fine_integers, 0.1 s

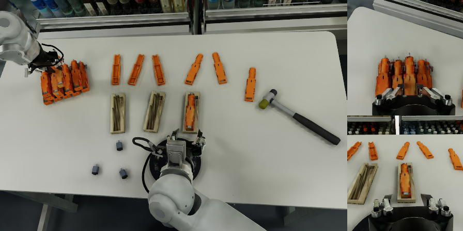R 492 -119 45, 78 -4 -63, -4 -100 0, 61. L 687 317 95, 29 10 -95, 34 -94 0, 24. Camera 154 -205 872, 42 15 -90, 6 -99 -13
49243,-11873,4471,28151,-613,13443,6126,68674,31664,9546,-30050,-5275,-4800,2371

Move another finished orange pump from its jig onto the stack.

49243,-11873,4471,28158,-605,13458,6244,69097,31534,8134,-29980,-5516,-4922,1046
